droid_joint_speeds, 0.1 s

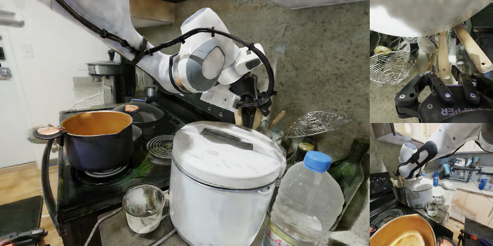R joints -6 26 0 -93 -18 168 13, 844 -77 278, 73 -14 -67, 11 99 -9, 44. Camera 346 -405 442, 51 77 -39, 85 -52 9

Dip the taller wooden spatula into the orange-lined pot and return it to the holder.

[-0.02, 0.02, 0.02, 0.02, 0.02, 0.00, -0.01, 0.95]
